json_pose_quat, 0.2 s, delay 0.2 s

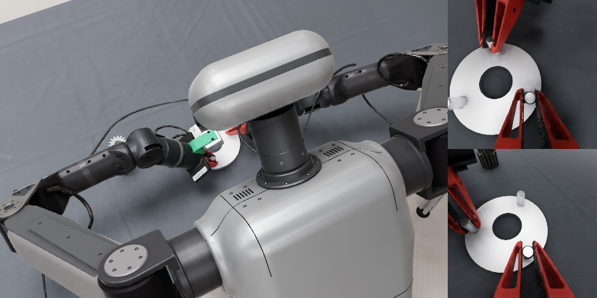R 387 -91 29, 39 67 -63, 87 -50 1, 14. L 333 -9 25, 0 -64 -77, -100 0 0, 14. Camera -226 235 1188, 43 -21 -88, -44 -90 0
{"right": {"position": [0.387, -0.091, 0.029], "rotation": [0.212, -0.781, -0.454, -0.374], "gripper": 0.014}, "left": {"position": [0.333, -0.009, 0.025], "rotation": [0.241, 0.666, -0.664, 0.241], "gripper": 0.014}}

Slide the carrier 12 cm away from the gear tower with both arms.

{"right": {"position": [0.384, -0.121, 0.026], "rotation": [0.210, -0.785, -0.452, -0.369], "gripper": 0.000}, "left": {"position": [0.331, -0.038, 0.025], "rotation": [0.244, 0.663, -0.666, 0.241], "gripper": 0.000}}
